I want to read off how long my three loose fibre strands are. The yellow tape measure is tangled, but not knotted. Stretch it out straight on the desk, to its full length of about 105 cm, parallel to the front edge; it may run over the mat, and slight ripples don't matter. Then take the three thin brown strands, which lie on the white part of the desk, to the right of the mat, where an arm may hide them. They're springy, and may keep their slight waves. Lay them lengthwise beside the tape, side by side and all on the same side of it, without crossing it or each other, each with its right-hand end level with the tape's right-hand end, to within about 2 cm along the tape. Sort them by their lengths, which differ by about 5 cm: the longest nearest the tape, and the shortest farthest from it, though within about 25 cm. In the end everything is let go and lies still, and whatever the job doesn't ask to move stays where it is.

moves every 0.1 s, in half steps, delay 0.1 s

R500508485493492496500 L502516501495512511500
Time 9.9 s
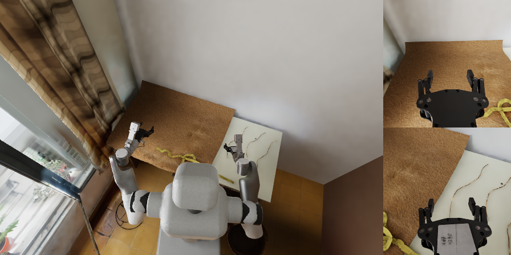C559 R580800398495557582600499506071e597791272 L447765411534524591593502464070e439792288

R501514471488484492500 L503534499492522520500
R504514466486482490494 L499544502490526526494
R506516466486482490494 L500548500488528526494
R504518466485482489493e568462496 L500546500488528526493
R506518466485482489500e571456499 L499544502488526526500
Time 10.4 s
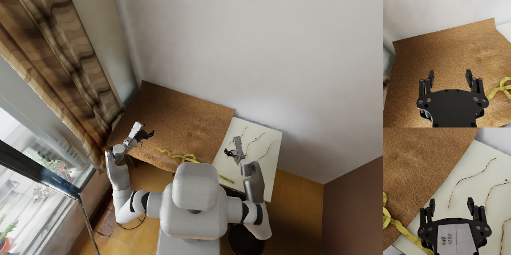C559 R579804390488568573597494522064e607786271 L448774410548539579581515443064e425786290

R504516466485482489495 L499542502490526526495
R502516465486482490500 L499542502490528526500
R502516465486480490495e562446502 L500544500488528526495
R503518463485480489500e567438506 L499542502488528526500e437438527
R507518464485482487495 L499540502490526526495e439432529
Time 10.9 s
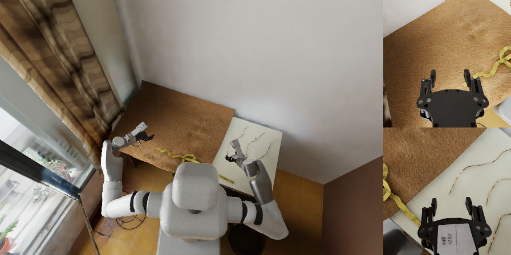C559 R580809381483578561592490539057e622775272 L449785410555557561559524423057e411775296

R504518466485482489500 L496544501489526528500
R502518465484480491495 L500544500488528526495
R504518466485480489500e553428518 L499540502490528524500
R506518466485482489495e550424522 L499538504490526524495e471442546
R511518466485482487500 L499540502490526526500e475442547
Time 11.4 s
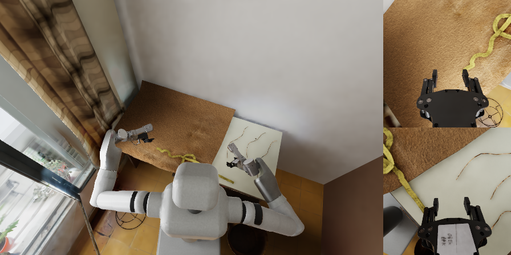C559 R580813372481586546583489555051e633761275 L450796410553574541533527409050e403763306

R508518467486482490495 L491540501489528528495
R506518466486482490500 L497540501490528526500
R506518466485482489495e521448525 L503536505490526524495
R506518466485482489500e518452529 L508536502489528522500e511474554
R509516469485482489495 L507536504489528522495e508466555
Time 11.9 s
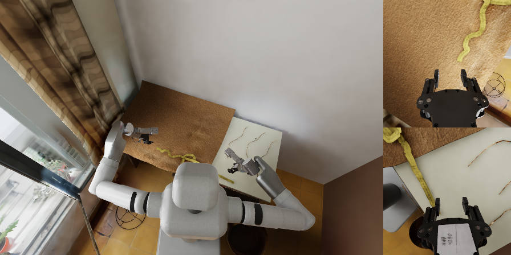C559 R580818363482593531572491569044e639749280 L450806409542588521503522403043e403755318

R508516469486482490500 L497538503490526526500
R506516468486482490495 L501538504490528524495
R506516466485482489500 L503538503490528524500
R505514470486484491495 L499534504490524524495
R505512478490486493500 L499526502492522520500
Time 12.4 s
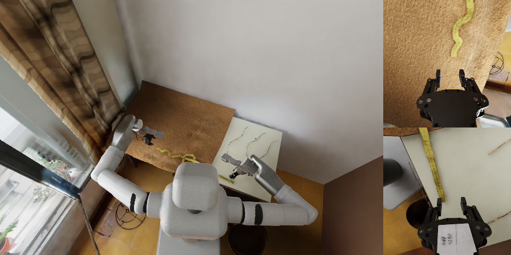C559 R581822355486598516559496581038e641744285 L449817409525597505476511404037e406748330

R504510480492488493500 L499520502495518517500
R503506490495494496500 L499512502497510510500
R502504492497496497500e503486511 L501512503498508508500
R501506490495496496500e502486513 L499512502496508507500e511478520
R504506489495494496500 L502512501496510507500e512476523
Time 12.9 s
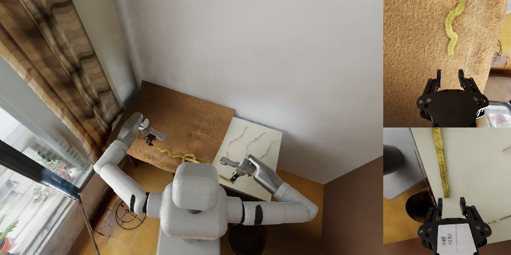C559 R582824351489599509553498585036e641743288 L450821409516599498465504406035e409743337

R503504490495494496500 L497510503497510510500
R503506490495494496500 L501512503497510510500
R500506492497494497500 L502512501498508508500
R499504496 L502508501499504504500e507482513
Le501482509
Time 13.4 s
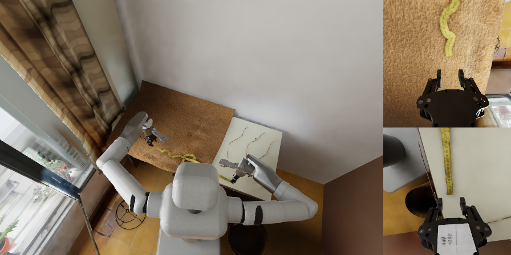C559 R582825349491599506549500587036e641742290 L450824409510599495459500409035e412740341

L497498503
hold
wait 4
R502524501495502494500 L514524494502496507500
R502544501493504489500 L526546489505494512500
R504538501495504490500 L531546482501498509500
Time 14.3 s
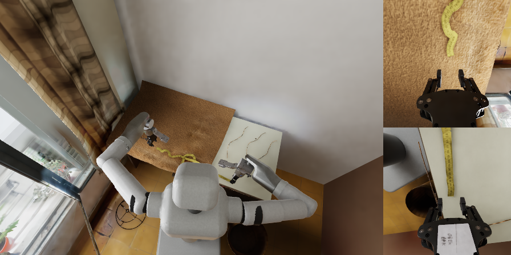C559 R581830348493600502550501586036e640741293 L452827409505600498461500408035e413739342

R510528509499502489500 L524538484500498506500e511496512
R505530504496502492500 L518534489503496505500e511490512
R504528501495502494500 L516528490502498507500
R503520503497502495500 L511520491
R502518501 L510518495
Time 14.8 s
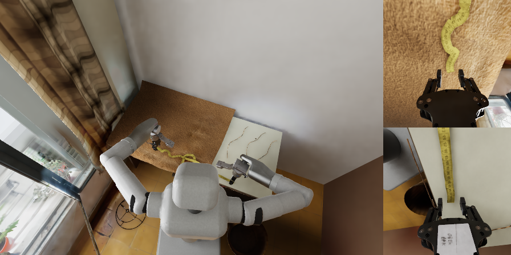C559 R582836349499600500552500585036e639739302 L456835407501600500464500407035e416740344

R502516501 L504520495
R502516501 L501518496e508492509
R503514499e498492512 L501514496e506486508
R503510499500500500495e498486514 L497506501501500503495
R504506501501500498495 L498506499501500503495
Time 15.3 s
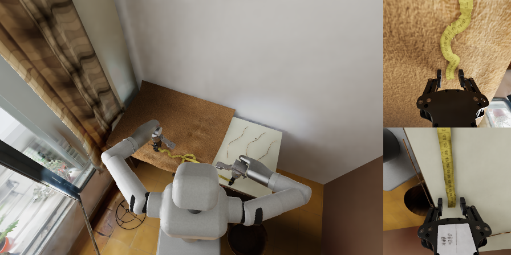C559 R582840349499600500552500586034e638739305 L456838407500600500464500407033e417739345

R503506503501502498493 L501506498500500500493
R500506500 L503508497
R500508500500500500494 L503510497498500499494
R500508500e498488512 L501510498e506490508
R503506499e498488512 L501506498e504488508
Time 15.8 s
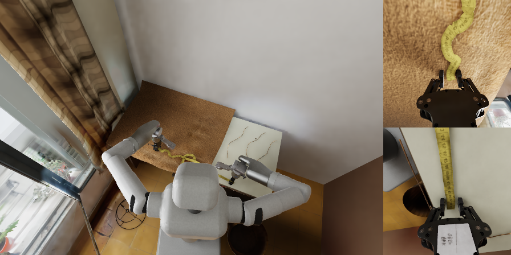C559 R582842349499600500552500585025e637739306 L457840407501600500465500406024e418739346

R506500502
R503498503 L499502497
L499502497
L499502497
L499502497
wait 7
R500504500 L499504497
R500506500 L499508497
R498506499 L499508497
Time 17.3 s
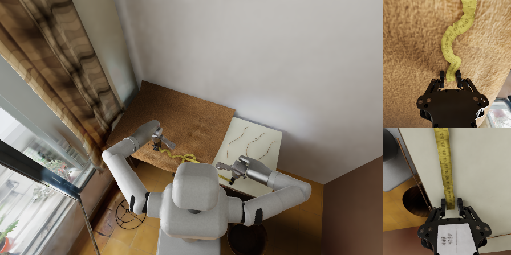C559 R583842349500600501552500585025e637737307 L457840407500600500464500407023e418738347

R496504499 L499508497
R496502499 L499506497
R496502499 L499506497
R496502499 L499506497
R496502499 L499506497
R496502499 L499506497
R496502499 L499506497
R496502499 L499506497
R496502499 L499506497
R496502499 L499506497
R496502499 L499506497
R496502499 L499506497
R497504497 L499506497
R496508499 L499506497
R496508499 L499506497
R497508497 L499506497
R497502495 L499506497
R497502495 L499506497
R497502495 L499506497
R497502495 L499506497
R497502495 L499506497
R497502495 L499506497
R497502495 L499506497
R497502495 L499506497
R497502495 L499506497
R497502495 L499506497
R497502495 L499506497
R497502495500500500495 L499508497500500500495
R497502495500500500495 L499508497500500500495
R499500497497500501492 L499506496499500502492
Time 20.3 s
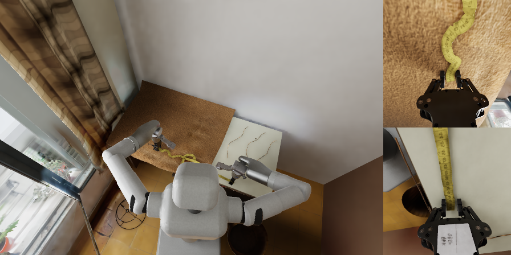C559 R583842349500600501552499585019e637737307 L457840407501600500464500407019e419738347

R501500498497500501492 L499506496499500502492
R500500500500500500493 L499506496499500502492
R499498502502500501494e498482512 L499504496500500500493
R504496499500500500495e501476511 L492484498500502500495e494478500
R509496497500498500495 L486466498500502500495e488466498
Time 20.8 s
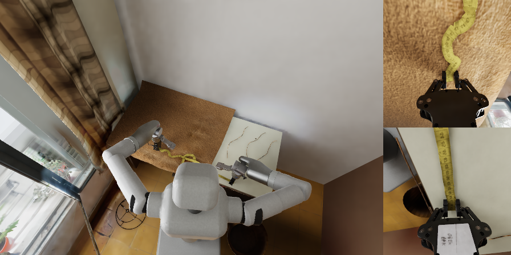C559 R583842348500600500552500585015e638736307 L456840406501600499464499407015e418737346

R528496490500496500506 L459460510504500508506
R548498481 L440466517507500511500
R542498486500498500500 L450478514506500508500
R545498484 L448484513504500508500
R550496480500496500500 L440486517505500510506
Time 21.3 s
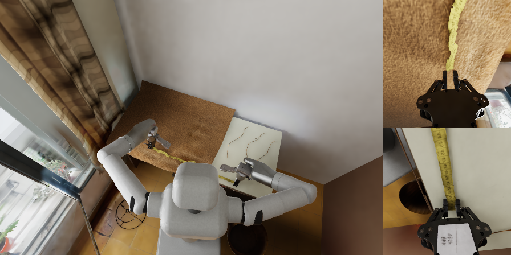C559 R591842346500600500548500587016e640731303 L445835407494600501463499407011e414732345

R548498481e512474468 L442488518505498510500
R500500500 L500500500500500500506
R500500500 L500500500500500500506
L497498503
R508500494 L493494508502500501506
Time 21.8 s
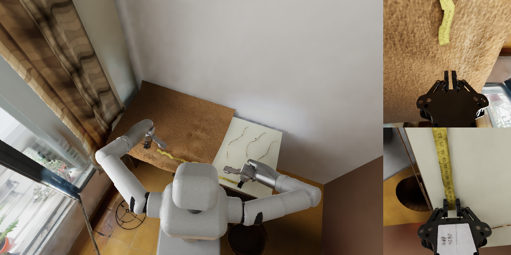C559 R597842343500600500548500588016e641729300 L438835407490599502464498407006e413732344

L500492508
L500492506502500501506
L502492507
L502492507502500501506
L503494505
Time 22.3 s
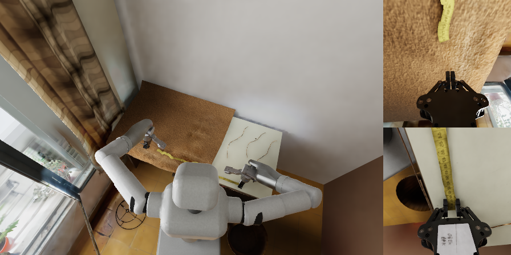C559 R597842343500600500548500588016e641728299 L438835408489599502463498407001e413732344

L503496503503500499506
L501498503
hold
hold
hold
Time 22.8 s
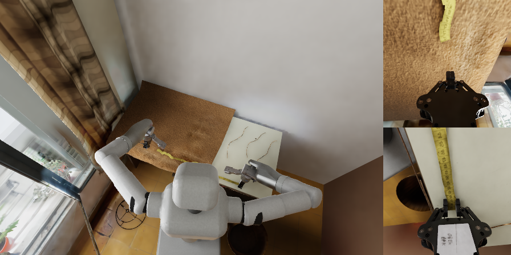C559 R597842343500600500548500588016e641728299 L438835408490599503463499407000e413731343

L499500502500500500517
L500500500500500500517
L500500500500500500513
hold
hold
hold
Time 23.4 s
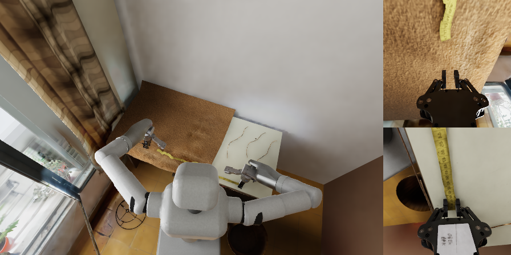C559 R597842343500600500548500588016e641728299 L438835408490599503464499407016e413731344

hold
L521500494499500497505
L539500489498500493505
L551502484497502491508
L551504484496502492506
L551504484496502492509
L549504484496502492506
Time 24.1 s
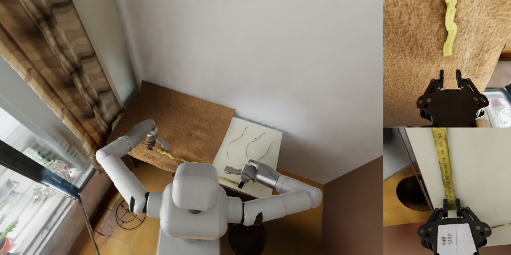C559 R597842343500600500548500588016e641728299 L449834406496600501463500407027e414732344

L529504488
L526508491499500496500
L526512491e510494509
L522512490497500497500e512492510
L510512495
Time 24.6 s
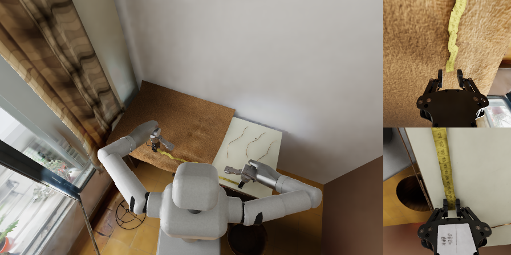C559 R597842343500600500548500588016e641728299 L456836403500600500463500407030e415732346

L505514497
L506518494
L502514494
L499512496
L499514497
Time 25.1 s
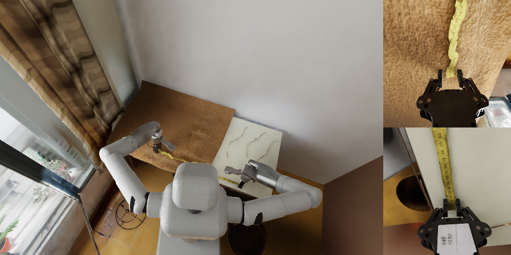C559 R597842343500600500548500588016e641728299 L457838403500600500463500407030e417733347

L499514496
L499512496
L499510497
L499510497
L499508497
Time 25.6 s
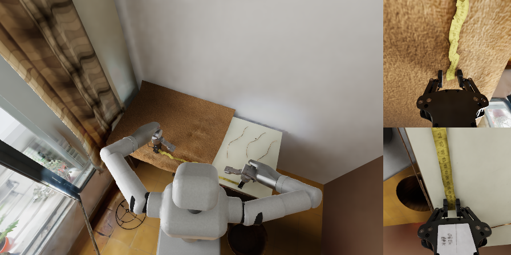C559 R597842343500600500548500588016e641728299 L457840403500600500463500407030e417733347

L499508496
L499508496
L499508496
L499508496
L499508496
L499508496
L499508496
L499508496
L499508496
L499508496
L499508496
L499508496
L499508496500500500495
L499506496500500500495
L499508496500500500492
L498508493499500502492
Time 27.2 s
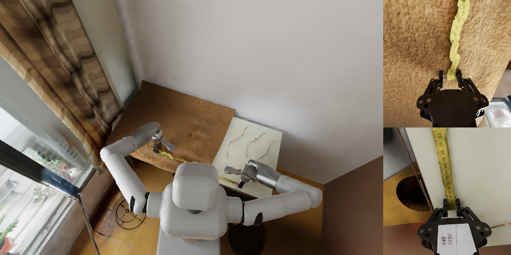C559 R597842343500600500548500588016e641728299 L457840404500600500463500407025e417733347

L497508495499500502492
L499508496500500500492
L499506496498500499492
L499506496498500499492
L499490496501500504493
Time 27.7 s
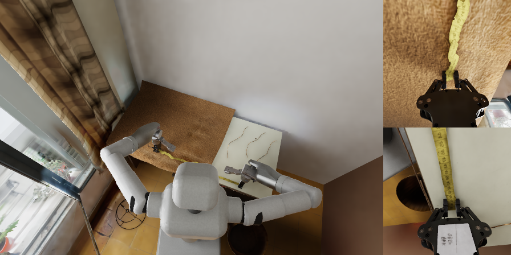C559 R597842343500600500548500588016e641728299 L457840403500600500463500407015e417733347

L501476496503500509495
L505464497503498511495
L504462499503498509506
L507452498505500512500
L508440496506500514500e506454508
